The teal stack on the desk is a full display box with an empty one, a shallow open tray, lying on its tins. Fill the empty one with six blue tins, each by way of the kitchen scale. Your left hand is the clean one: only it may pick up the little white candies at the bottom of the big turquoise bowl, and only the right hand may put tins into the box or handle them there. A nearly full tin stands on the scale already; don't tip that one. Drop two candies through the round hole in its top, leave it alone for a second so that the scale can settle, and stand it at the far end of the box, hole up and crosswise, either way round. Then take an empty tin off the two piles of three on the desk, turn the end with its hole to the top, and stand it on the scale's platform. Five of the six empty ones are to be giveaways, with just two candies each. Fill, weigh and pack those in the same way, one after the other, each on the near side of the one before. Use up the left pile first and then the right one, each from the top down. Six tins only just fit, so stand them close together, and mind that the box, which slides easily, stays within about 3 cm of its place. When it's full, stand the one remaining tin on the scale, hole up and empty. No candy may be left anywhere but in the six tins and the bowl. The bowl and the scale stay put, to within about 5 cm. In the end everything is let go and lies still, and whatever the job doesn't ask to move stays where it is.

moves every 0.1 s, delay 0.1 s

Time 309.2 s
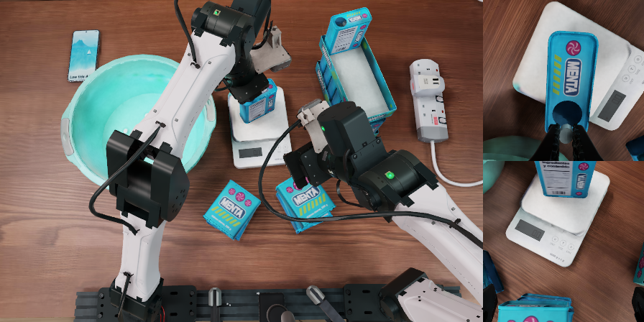C573 R529680318468580550584500554087 L503687348516598508553498415008

hold
hold
hold
hold
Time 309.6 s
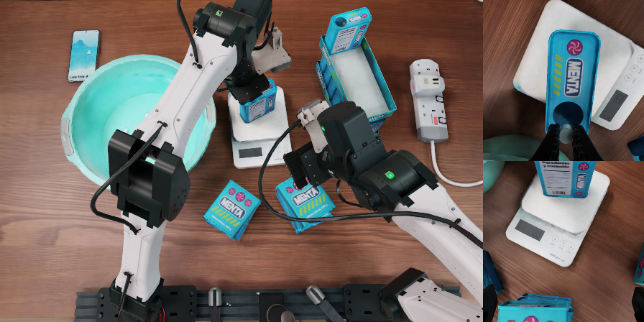C573 R529680318468580550584500554088 L503687348515599508553499415008

hold
L502499500
L503499500
L503499500
L502499500
L501498501501500500515
L501498501501500500515
L500498501501500500512
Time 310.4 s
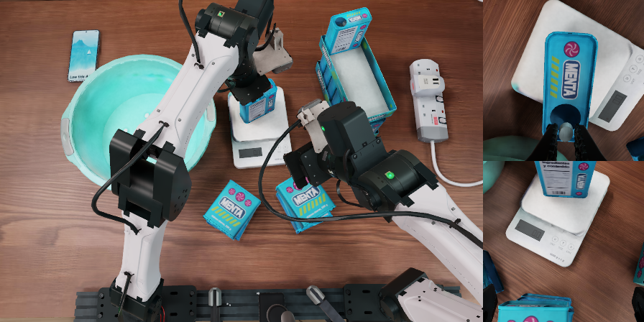C573 R529680318468580550584500554088 L503688348514599508553499415022

L501498501
L500498501
L500498501
L500498501
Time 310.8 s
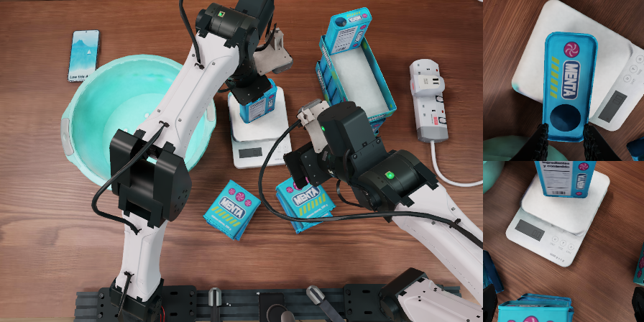C573 R529680318468580550584500554088 L503688348514599508553499415022

L500498500
L500487499500499500500
L499476498499498501500
L494473488497496503540
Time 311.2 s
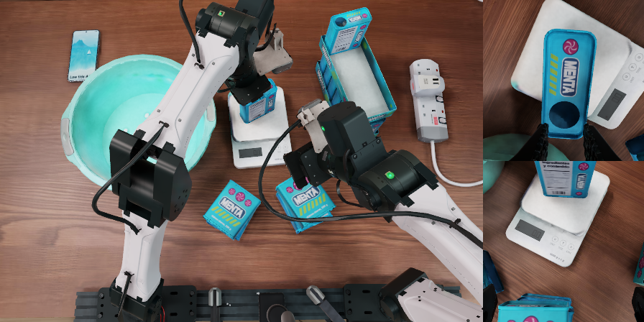C573 R529680318468580550584500554088 L502684347513599505554498416033

L489479478496495505540
L485486471494494507540
L482487466496493506527
L479488461498492506515
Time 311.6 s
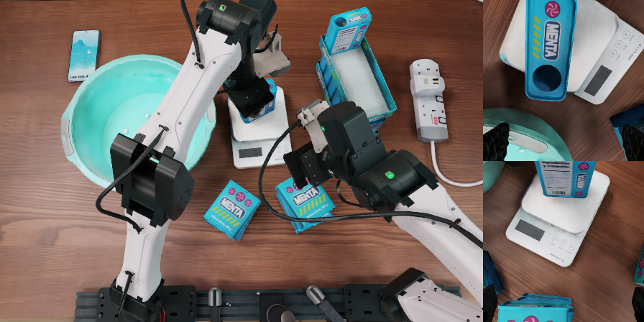C573 R529680318468580550584500554088 L498683337505600497559495419087

L481488467499493505500
L482491468499493505500
L480497465497493505500
L478500461496493506500
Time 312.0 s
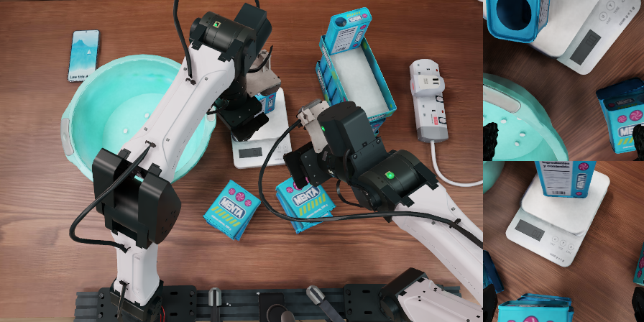C573 R529680318468580550584500554088 L493682327499600493563495423088

L479500461497493506500
L479500461497493506500
L479502461497493506500
L479502461496493506500
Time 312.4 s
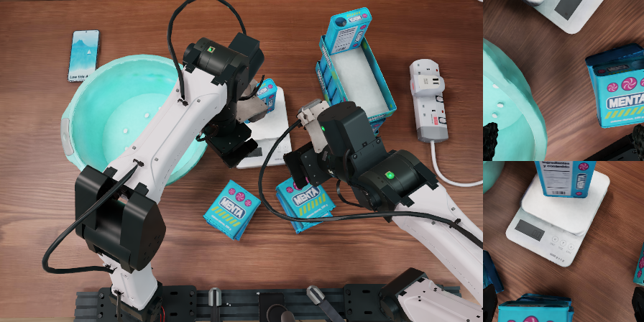C573 R529680318468580550584500554088 L487685314493599486568495427088

L479502461495493506500
L478502460495493507500
L483501469496494505500
R497498506500501499500 L482501468496494506500
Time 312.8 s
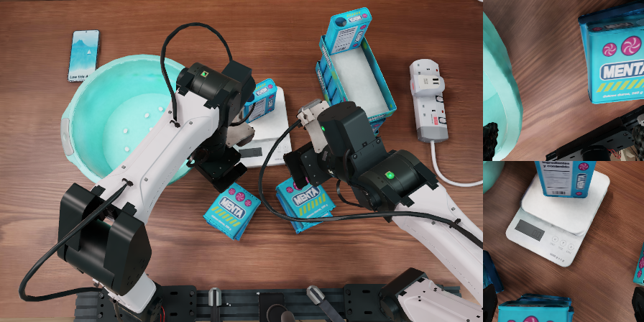C573 R529680318468580550584500554088 L481687303487597479573495432088

R494495512500502499500 L480502464495494507500
R491494517500503499500 L477503458494494508500
R494498513499503499500 L483500469496495505500
R491498519499503498500 L483502470495494506500
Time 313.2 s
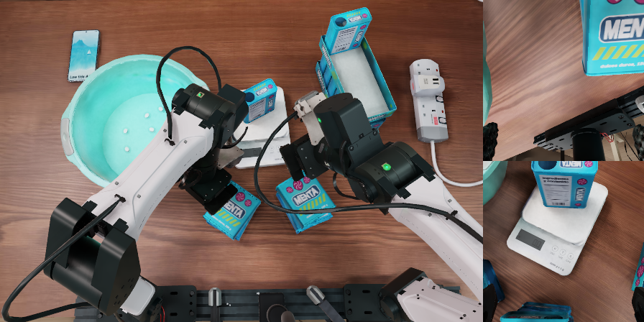C573 R527677322468580552585500553088 L476689292482594472577496436088

R485496526498503498500 L482505466494493508500
R484496527498503498500 L483506466494493508500
R483499528498503498500 L489501479497495505500
R481498531499503499500 L494498490500497502500
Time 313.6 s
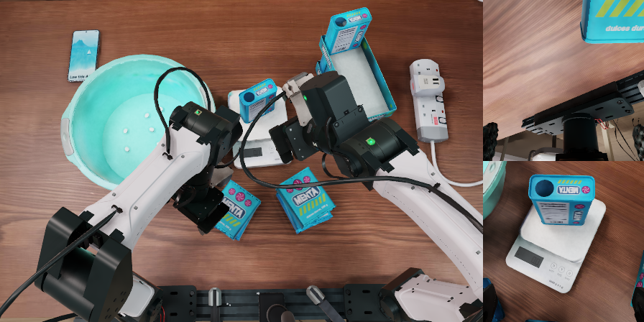C573 R521675332470580551586499551088 L472691284477591465581497441088

R480499532 L496497494
R480502532 L496497494
R478505533498502498500 L496497494
R479506532498502498500 L496497494
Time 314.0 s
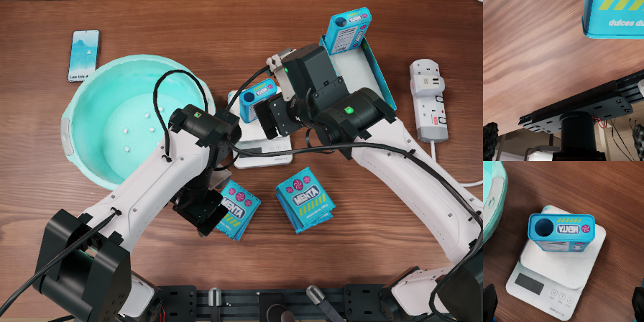C573 R515673342470580551586500551088 L472691283477591465581498442088

R479511532499502499500 L497497496
R480513531501502500500 L498498497
R481514529 L498499498
R487512520 L499500499
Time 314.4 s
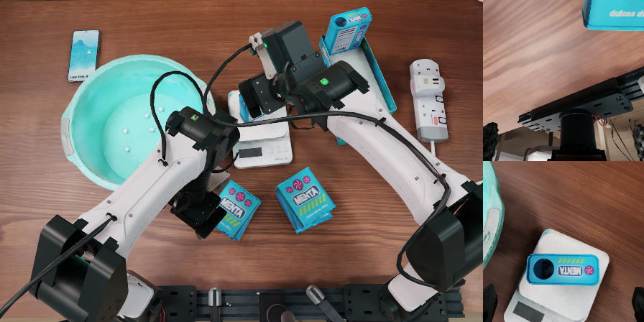C573 R509676352470580552586500550088 L471690282477591465581498442088

R493515511
R496518506
R498522503499501498500
R501530498496501496500
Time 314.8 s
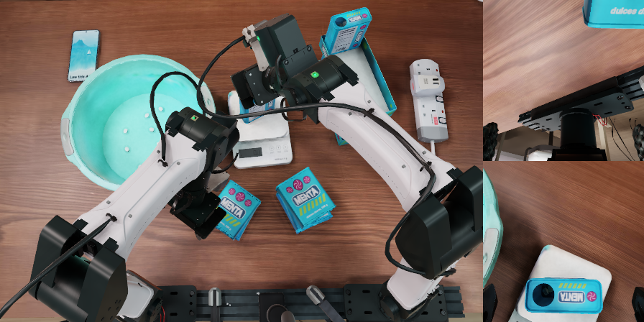C573 R507676355469578554587500550088 L471690282477591465581498442088

R502532497495501496500
R501531498495501496500
R501529498495501496500
R501526498496501497500
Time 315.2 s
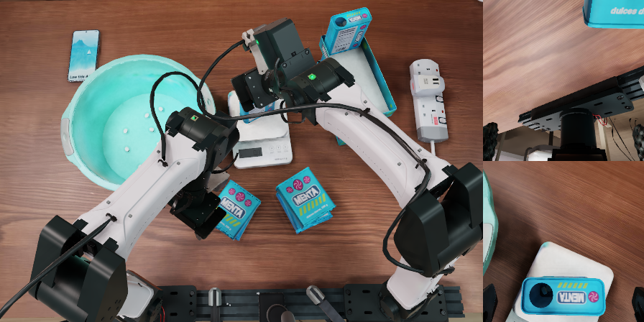C573 R507680355470580553587500550088 L471690282477591465581498442088

R501526498497501497500
R501527498497501498500
R501525498497501497500
R501522497497501497500
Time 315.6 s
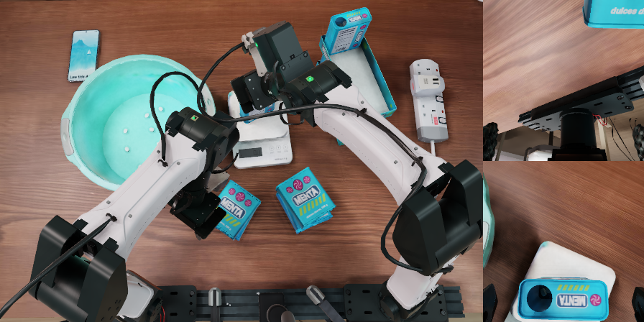C573 R507682355470579553587500550088 L471690282477591465581498442088

R501520498497501497500
R501520497497501497500
R501520497497501497500
R501520497497501497500
R501517498497501498500
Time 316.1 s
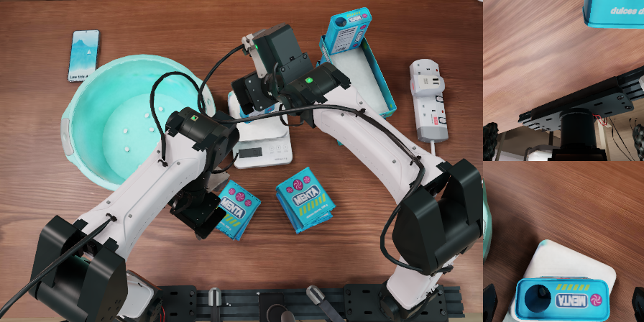C573 R507684355471580552587499550088 L471690282477591465581498442088

R500510498
R499503499
hold
R498499499
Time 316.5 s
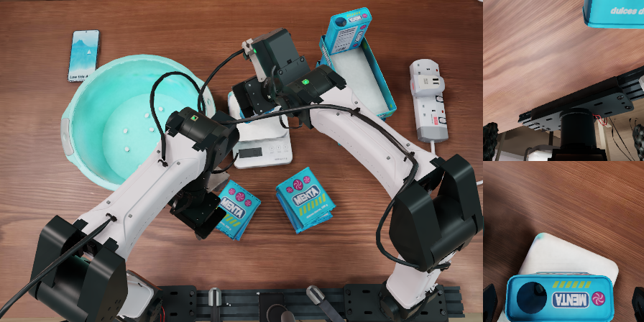C573 R508687354472581551587499549088 L471690282477591465581498442088

hold
hold
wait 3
R499502500
R498504499
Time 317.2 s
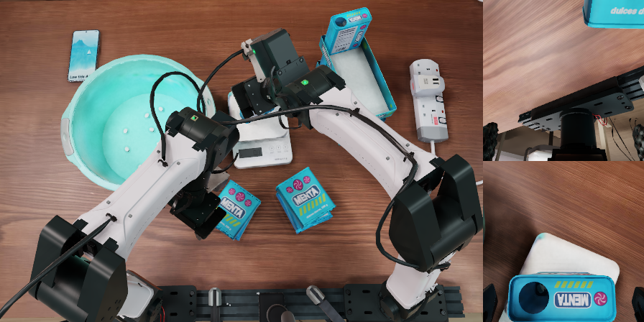C573 R507687354472581551587499549088 L471690282477591465581498442088

R499505498
R500505498
R501503499
hold
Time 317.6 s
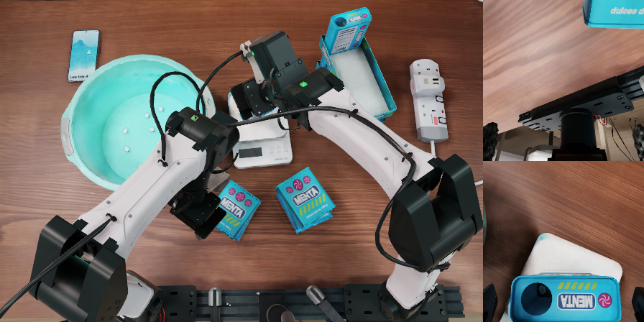C573 R507688354472581551587499549088 L471690282477591465581498442088

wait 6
R500506501
R500513501
R501512499
R501514498
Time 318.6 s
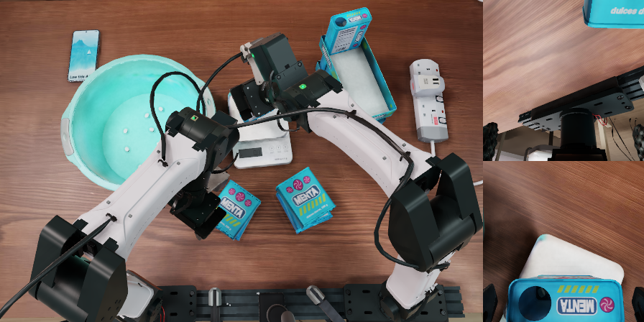C573 R507691354472581551587499549088 L471690282477591465581498442088

R501511500
R500511500
R501512500
R501508500
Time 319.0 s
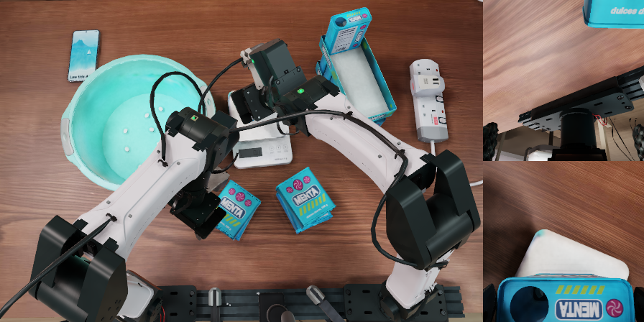C573 R507694354472581551587499549088 L471690282477591465581498442088

R500507500
R500507500
R501509500
R501509499
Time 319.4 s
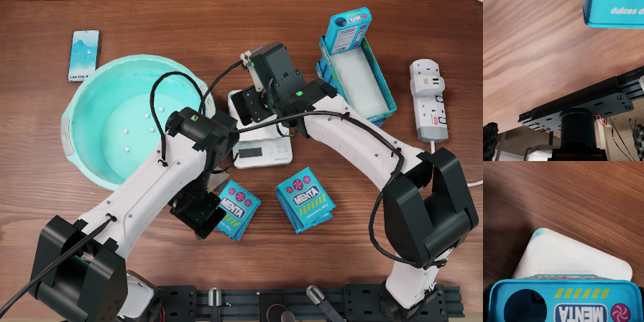C573 R507696354472581551587499549088 L471690282477591465581498442088

R501505500
hold
hold
hold
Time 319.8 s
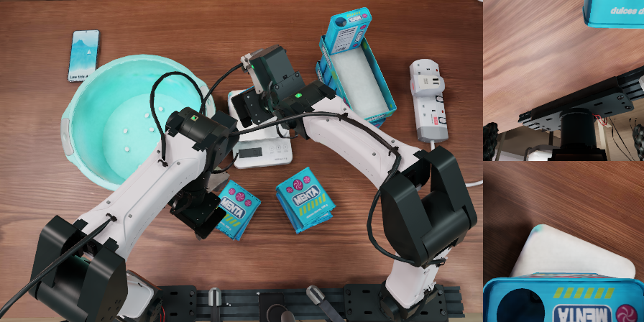C573 R507697354472581551587499549088 L471690282477591465581498442088

R500500500500500500460
R500500500500500500460
R500500500500500500460
R500500500500500500460
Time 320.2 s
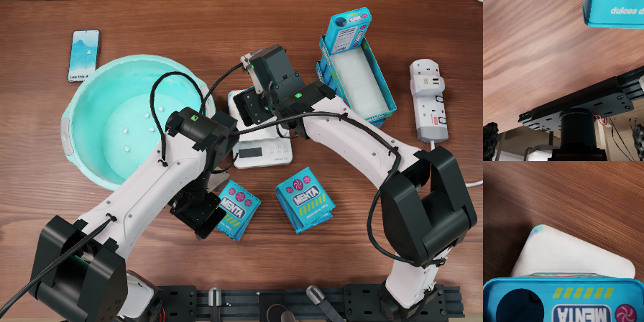C573 R507697354472581551587499549078 L471690282477591465581498442088

R500500500500500500460
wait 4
R501485503501501501490
R503471506503502502490
R503456510505503503490
R502454512507503504490
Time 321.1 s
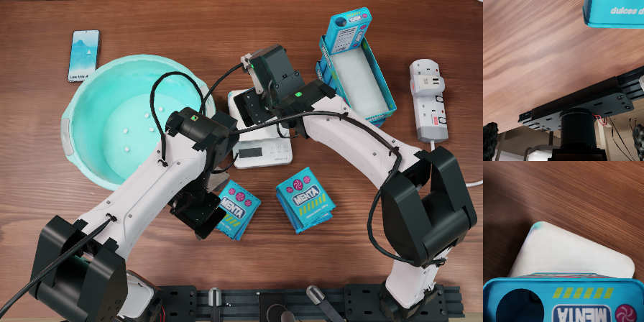C573 R507696353473583550587499549078 L471690282477591465581498442088

R508444512507503505490
R516439507506504504490
R518435507507505504490
R521429510509503506490
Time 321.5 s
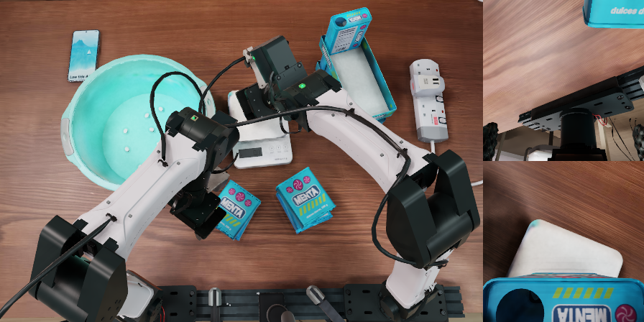C573 R510690353476584549588499547079 L471690282477591465581498442088

R524429509509502506490
R525435508508500506490
R528438508508500505490
R530441507508500505490
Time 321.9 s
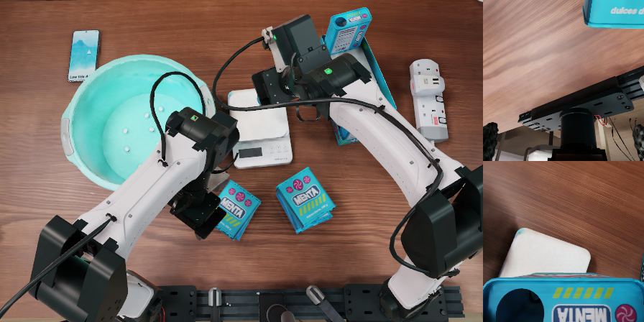C573 R519678355477582552590499543079 L471690282477591465581498442088

R532443507508500504490
R535444508509500504490 L507497502
R536445508509500504490 L514494504499499500500
R537447507509500504490 L519491506
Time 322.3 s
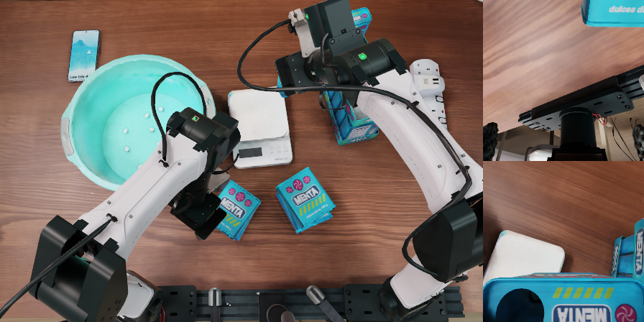C573 R530670358479582553592499539079 L471690281475590464581498441088

R537449507509500504490 L530496515502498497500
R538451507509500503490 L537501519503497496500
R538453507509500503490 L541505520503497496500
R538462510508502502490 L541509520503497496500
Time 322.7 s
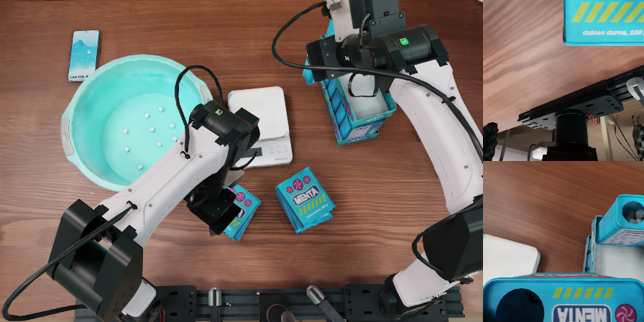C573 R544664361481581556594499535079 L480690285475590465580499440088

R538470512507503502490 L540511519502497497500
R535477512505503501490 L537512518502497498500
R525482509504502501490 L529509515502497498500
R514492510503500501490 L522509513502497497500
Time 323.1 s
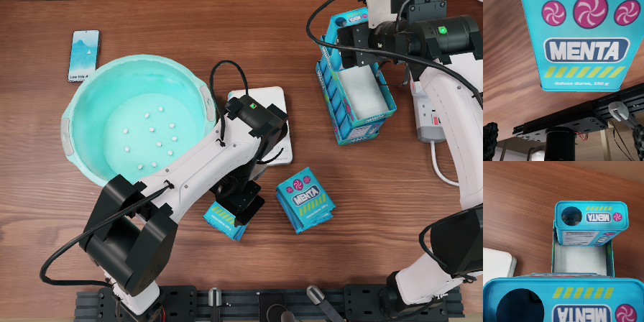C573 R556660365485579559596498528079 L490695289474590466580500439088

R506502510503499501490 L518509512502497496500
R504504511503498501490 L517510511502497496500
R505506508 L515509510501497497500
R505508505 L514506509501498497500
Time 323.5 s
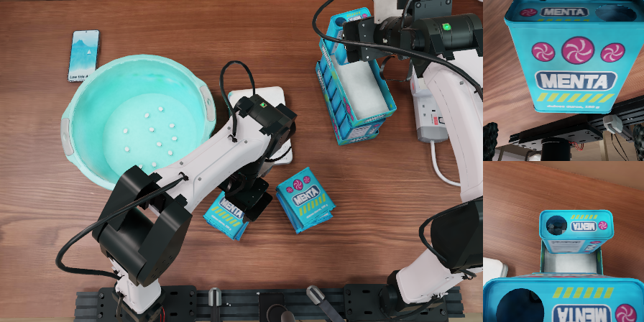C573 R557661368485578561596497528079 L492698291475591466580500441088

R504507504 L511505507501498497500
R502505503 L508506504501498497500
R502504504 L506506502500498498500
R502504504 L503508499
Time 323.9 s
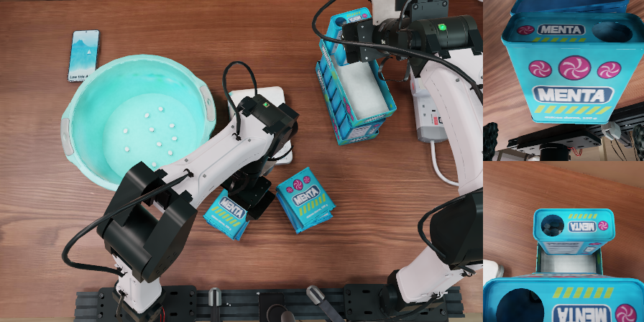C573 R557664369485578561596497528079 L493699292476591467581500441088

R502505504 L501509497498499500500
R502503502 L501508497
R502500501 L503506498
R502498500 L503505499
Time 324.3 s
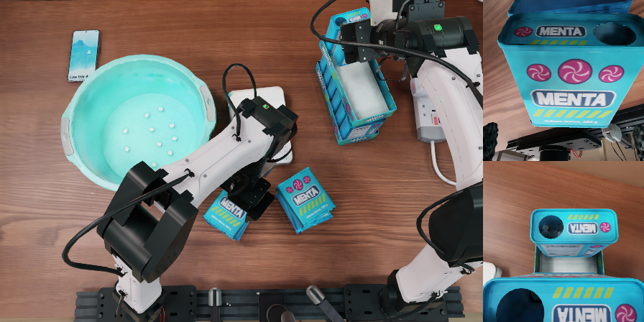C573 R557666370485578560596497528079 L493700292476591466581500441088

R502497501 L503505499
R502497501 L503505499
R502497501 L503505499
R502497500 L502504499
R502498500 L502502499
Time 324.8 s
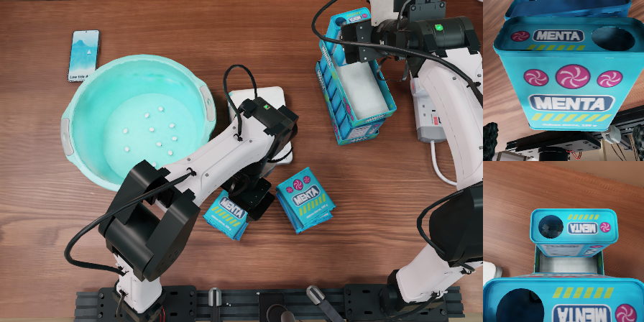C573 R557666370484578560596497529079 L493701292476591466581499441088

R501498500
hold
hold
hold
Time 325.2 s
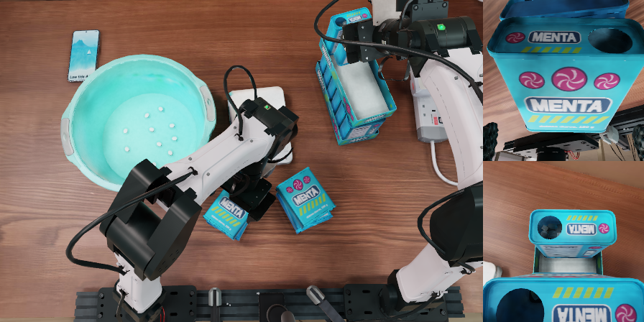C573 R557666370483578560595498530079 L494702291476591465581499442088

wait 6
R501507504500501500490
R502515509499502500490
R501515507
R501522508496501500490
R500524509496501500490
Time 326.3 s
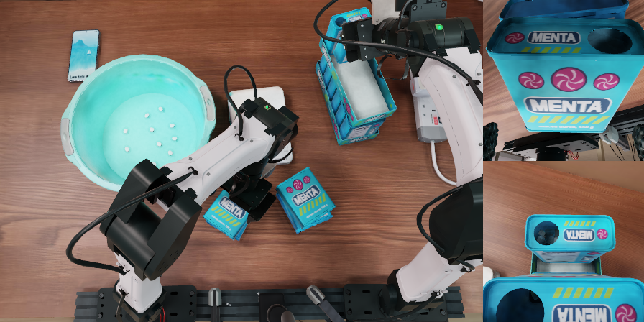C573 R557668372483577561596498530079 L494702291476591465581499442088

R499524510497501500490
R499522509
R499517506
R499516504497501500490
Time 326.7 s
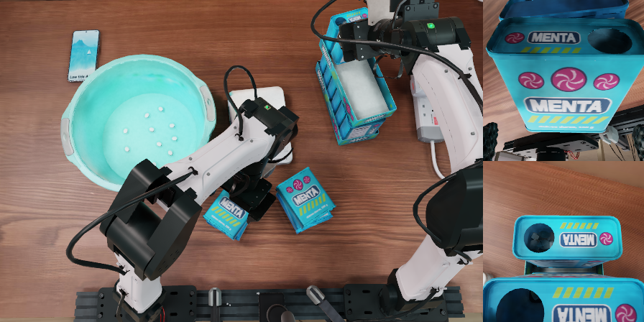C573 R557673375483578561596498529079 L494702291476591465581499442088

R498516505497501500490
R498516505
R498516506
R498514506
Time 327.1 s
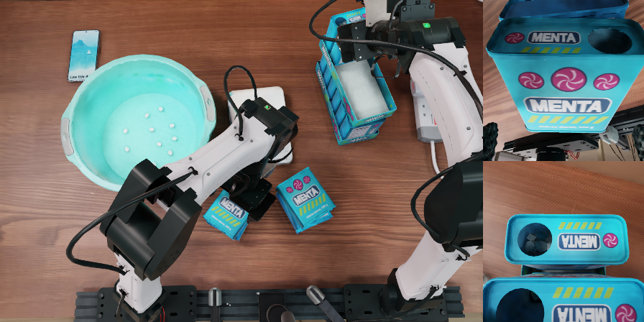C573 R557675376483578560596498529079 L494702291476591465581499442088

R498513504
R498512502
R498510501
R498509501
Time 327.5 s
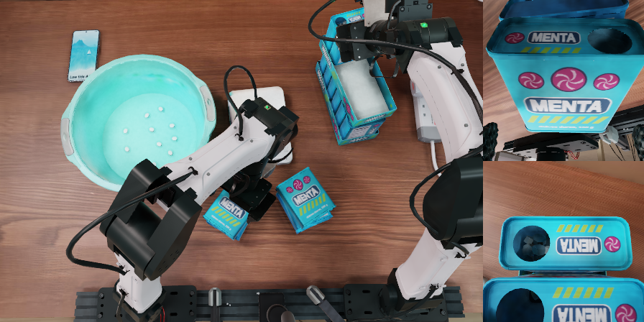C573 R557676377483579560596498529079 L494702291476591465581499442088

R498509501
R498508501
R498508501
R499506501
R500502501
hold
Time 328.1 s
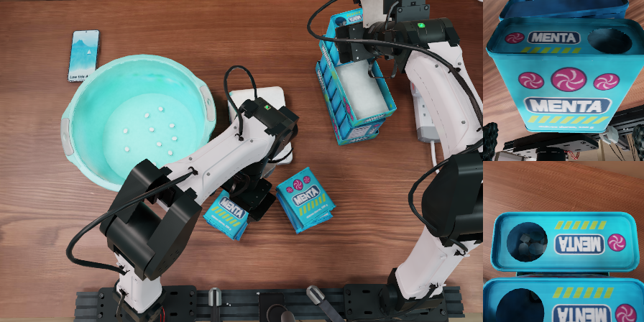C573 R557679377483579559596499529079 L494702291476591465581499442088

hold
hold
R500499500500499500514
R500499500500499500511
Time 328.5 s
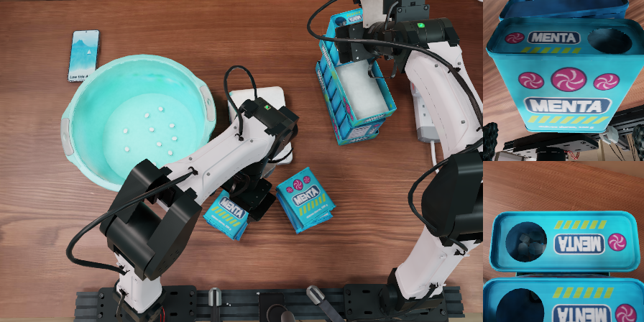C573 R557679377483579558596499528083 L494702291476591465581499442088

R500499500500499500510
hold
hold
hold
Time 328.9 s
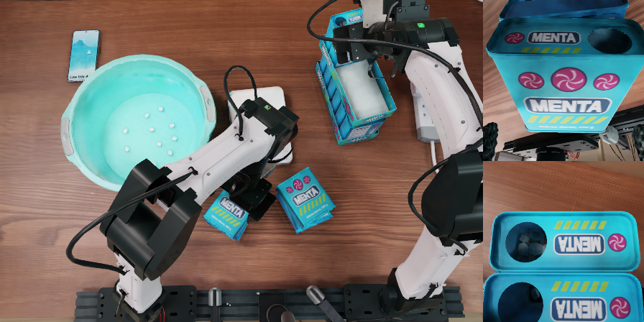C573 R557679377483579558596499528087 L494702291476591465581499442088

R500485501 L500509500
R500471502501500500500 L501518500
R499458503 L499523497
R499452502503500500500 L495524493497500503500
R500468502 L494520492497500503500
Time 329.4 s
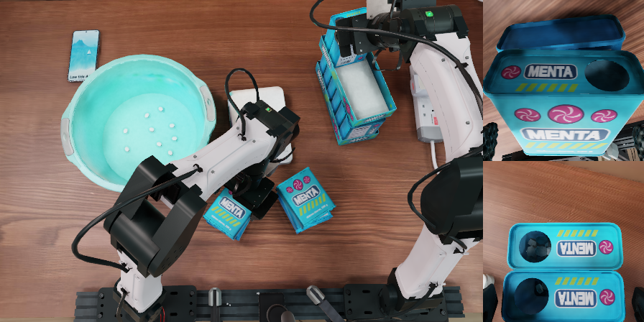C573 R557669377484580557596499528087 L495708293478592467581498442088

R500484503 L494516493497499502500
R500498501 L494509493497499502500
L494505493497499502500
L494504493
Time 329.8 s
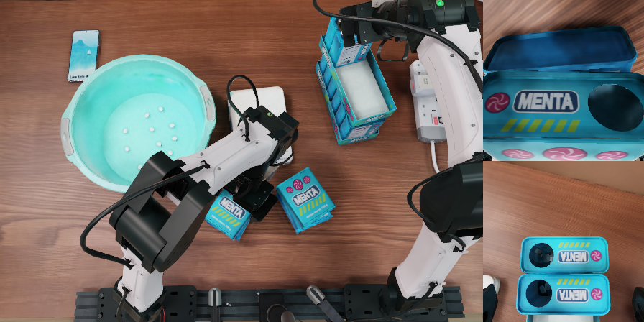C573 R557665378483579559596499528087 L495711293478592467581498442088

L494503493
R500498500 L495503494
R500498501 L496502496
R500498501 L498501497
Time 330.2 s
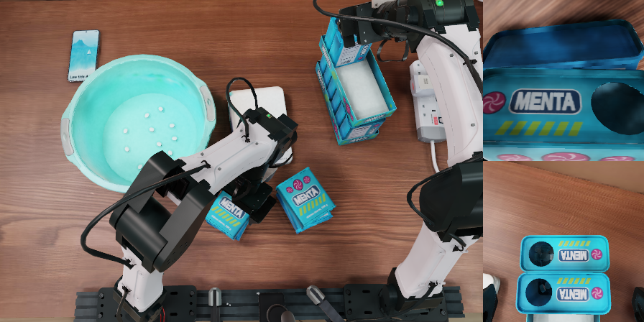C573 R557665377483579558596499528087 L494711292477591465581499442088

L498501498
hold
hold
L500500499500500500460
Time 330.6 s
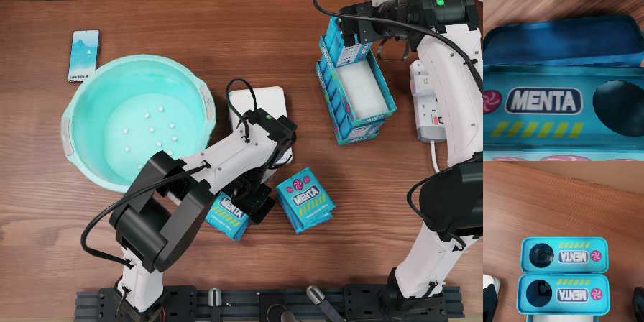C573 R557665378483579559596499528087 L494712291477591465581498442088

L500500499500500500460
L500500500500500500460
L500500500500500500460
L500500500500500500460
